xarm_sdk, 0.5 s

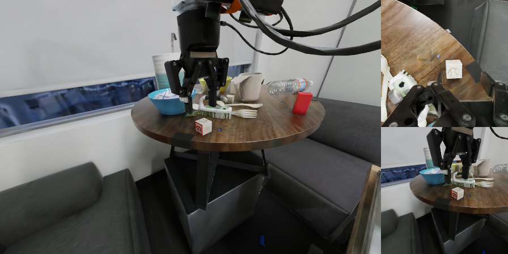R 402 318 70, -3 2 -100, 2 100 2, 63. Camera 184 489 168, 74 -47 -47, -57 -82 -7
arm.set_servo_cartesian([402.1, 317.5, 70.2, 178.7, -1.8, 178.7])
arm.set_gripper_position(612)

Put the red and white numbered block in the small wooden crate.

arm.set_servo_cartesian([405.1, 311.4, 33.9, 180.0, -0.1, 179.1])
arm.set_gripper_position(619)
